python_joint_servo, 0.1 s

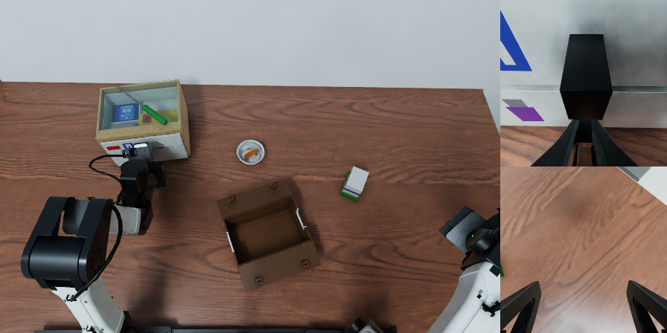R joints -46 66 63 -53 0 0, 200 -469 229, 38 -42 -83, -74 -67 0, 75. L joints -3 112 38 46 -9 -6, 456 263 55, 88 14 -46, 16 -99 0, 12. Camera 18 -35 879, 46 1 -89, 2 -100 -1
right.servo_j([-0.811, 1.153, 1.102, -0.925, 0.005, 0.002])
right.gripper.move(0.075)
left.servo_j([-0.053, 1.954, 0.663, 0.795, -0.156, -0.109])
left.gripper.move(0.012)

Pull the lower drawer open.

right.gripper.move(0.076)
left.servo_j([-0.069, 1.882, 0.530, 0.856, -0.161, -0.112])
left.gripper.move(0.006)
